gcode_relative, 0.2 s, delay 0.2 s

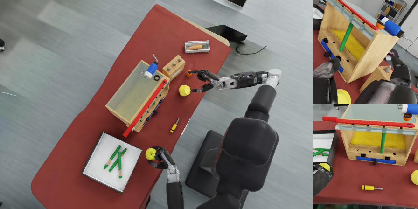R 329 -264 205, 86 49 -17, 51 -73 46, 83, tips 20 -14 139, 25 92 144, 4 36 87, -12 31 84, -31 30 83. L 366 168 88, 85 10 -51, 13 -99 3, 62, tips 13 1 140, 13 86 147, 15 37 84, 30 31 80, 47 27 75. Camera 324 192 1409, 10 -21 -97, -91 -42 0

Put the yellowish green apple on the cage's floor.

T1 G91 G1 X0.0 Y0.0 Z0.0 A0.0 B0.0 C0.0 S87.8
T2 G91 G1 X15.4 Y-46.4 Z8.1 A0.2 B-4.3 C-7.5 S15.4
